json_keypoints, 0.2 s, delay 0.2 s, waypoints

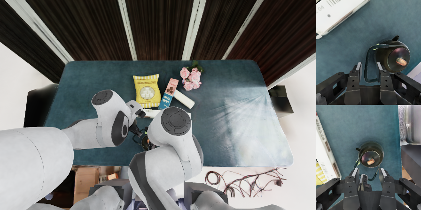R 286 27 168, 4 21 -98, -98 20 0, 39. L 329 116 86, -12 -19 -98, -63 -75 22, 28. Camera 183 -10 775, 40 3 -92, 4 -100 -2
{"right": {"points": [281.0, 1.9, 285.4, 314.9, 21.7, 168.2, 257.3, 33.2, 168.2]}, "left": {"points": [343.0, 138.4, 203.2, 314.1, 98.1, 91.3, 344.0, 133.9, 80.9]}}

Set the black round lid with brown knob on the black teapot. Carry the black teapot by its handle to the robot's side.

{"right": {"points": [275.7, -15.7, 303.5, 309.6, 0.1, 185.7, 252.3, 12.2, 185.5]}, "left": {"points": [358.8, 161.0, 271.8, 330.8, 121.2, 159.5, 360.5, 157.5, 149.5]}}
